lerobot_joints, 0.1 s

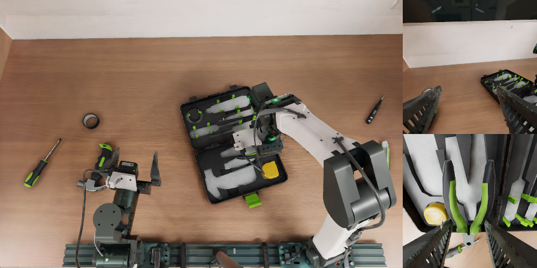R joints 23 109 74 -56 0 -80, 313 -125 54, -3 0 -100, 98 20 -3, 56. L joints 1 0 2 -5 7 3, 244 226 196, 99 -13 -8, -13 -99 -5, 94. Camera 38 45 886, 35 2 -93, 0 -100 -2
{"right_j1.pos": 22.6, "right_j2.pos": 109.4, "right_j3.pos": 74.2, "right_j4.pos": -56.0, "right_j5.pos": -0.4, "right_j6.pos": -80.0, "right_grip.pos": 59, "left_j1.pos": 0.9, "left_j2.pos": 0.2, "left_j3.pos": 2.0, "left_j4.pos": -5.1, "left_j5.pos": 7.0, "left_j6.pos": 2.7, "left_grip.pos": 100}

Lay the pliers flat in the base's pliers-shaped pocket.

{"right_j1.pos": 27.6, "right_j2.pos": 107.4, "right_j3.pos": 71.5, "right_j4.pos": -50.5, "right_j5.pos": -0.5, "right_j6.pos": -78.9, "right_grip.pos": 16, "left_j1.pos": 0.9, "left_j2.pos": 0.2, "left_j3.pos": 2.0, "left_j4.pos": -5.1, "left_j5.pos": 7.0, "left_j6.pos": 2.7, "left_grip.pos": 100}
